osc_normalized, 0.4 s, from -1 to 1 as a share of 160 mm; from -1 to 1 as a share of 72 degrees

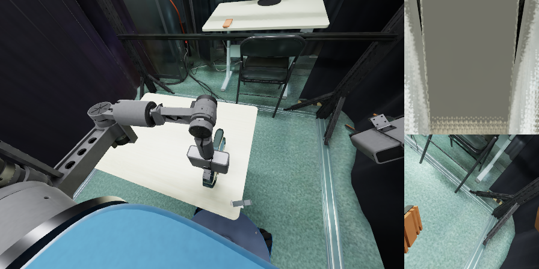R 641 -282 190, 84 25 -48, 50 -71 50, 68. L 336 145 69, -1 0 -100, -13 99 0, 49. Base. Head 27 60. Camera 185 27 624, 44 34 -83, 42 -90 -15

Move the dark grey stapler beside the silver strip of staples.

[0.000, 0.000, 0.000, 0.000, 0.000, 0.000, -1.00, -0.019, -0.018, 0.000, -0.001, 0.000, 0.006, 0.85, 0.000, 0.000, 0.000, 0.000, 0.000]
